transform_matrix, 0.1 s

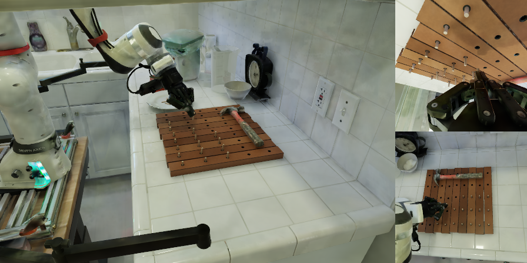R 506 1 84, 41 -53 -74, 75 66 -6, 4. Camera 344 -796 500, 19 83 -52, 97 -23 0
matrix: -0.521 0.751 0.406 0.506 0.534 0.657 -0.532 0.001 -0.666 -0.061 -0.743 0.084; gripper: 0.004

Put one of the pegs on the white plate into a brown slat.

matrix: -0.408 0.789 0.459 0.539 0.507 0.614 -0.605 -0.018 -0.759 -0.014 -0.651 0.084; gripper: 0.000
